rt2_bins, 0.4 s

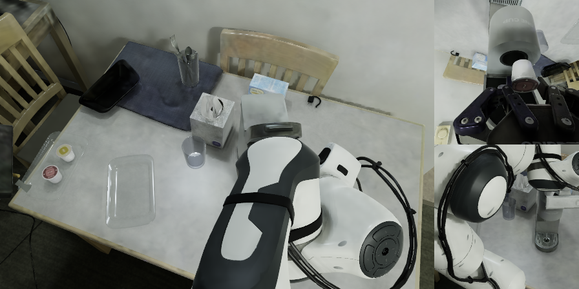R 492 -27 336, 59 38 -71, -51 86 4, 46. Camera 157 -8 946, 49 15 -86, 29 -96 0

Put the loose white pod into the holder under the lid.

0 128 128 128 128 128 128 237
